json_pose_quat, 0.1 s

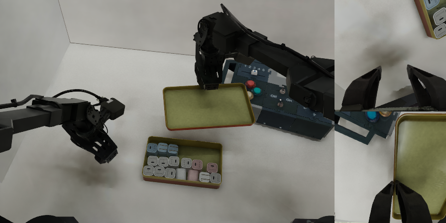R 420 -53 179, -1 0 -100, -100 -8 1, 2. L 244 233 103, 0 0 -100, -62 -78 0, 52. Camera -110 44 820, 57 0 -82, 0 -100 0
{"right": {"position": [0.420, -0.053, 0.179], "rotation": [0.001, 0.735, -0.678, -0.005], "gripper": 0.002}, "left": {"position": [0.244, 0.233, 0.103], "rotation": [0.001, -0.944, 0.329, 0.002], "gripper": 0.052}}

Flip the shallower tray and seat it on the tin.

{"right": {"position": [0.426, -0.049, 0.186], "rotation": [0.000, 0.719, -0.695, -0.002], "gripper": 0.000}, "left": {"rotation": [0.002, -0.944, 0.329, 0.002]}}
